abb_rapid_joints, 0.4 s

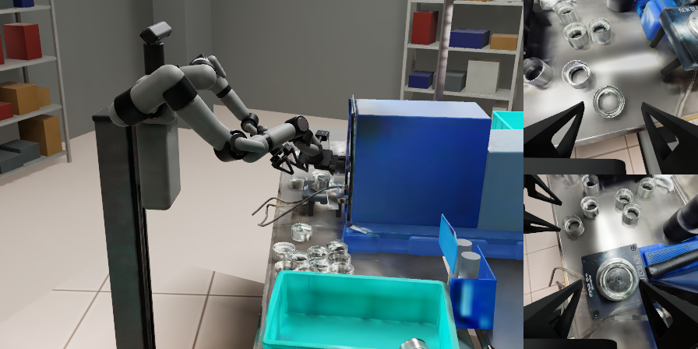R joints -31 -17 -48 -70 -7 53 -36, 484 257 154, 16 59 -79, 97 -26 0, 89. L joints -6 92 -41 -96 72 -9 -13, 380 485 80, 70 -12 -71, -18 -98 0, 89. Camera 499 -1749 869, -10 93 -34, 99 11 0
T_ROB_R: MoveAbsJ [-30.7,-16.8,-47.5,-70.0,-6.9,53.4,-36.1], vmax, fine, tool0;
T_ROB_R: g_MoveTo 89.3;
T_ROB_L: MoveAbsJ [-6.2,92.5,-40.8,-95.5,72.0,-8.6,-13.1], vmax, fine, tool0;
T_ROB_L: g_MoveTo 89.2;

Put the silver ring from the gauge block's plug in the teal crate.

T_ROB_R: MoveAbsJ [-31.6,-20.8,-44.5,-59.3,-10.5,45.5,-38.3], vmax, fine, tool0;
T_ROB_R: g_MoveTo 89.2;
T_ROB_L: g_MoveTo 89.9;
